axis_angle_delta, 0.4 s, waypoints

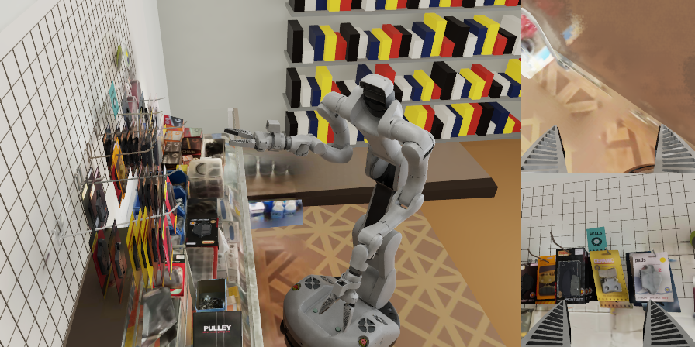R 500 -346 499, 86 -45 26, -46 -89 0, 95. L 437 241 -181, 49 3 -87, 3 -100 -2, 119. Base. Camera 1500 980 1446, -55 -62 -56, -75 66 0

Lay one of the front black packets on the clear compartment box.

right position: 0.0 0.0 0.0; gripper: 9.6
left position: 0.0 0.0 0.0
base: 1.5 -1.1 2.2
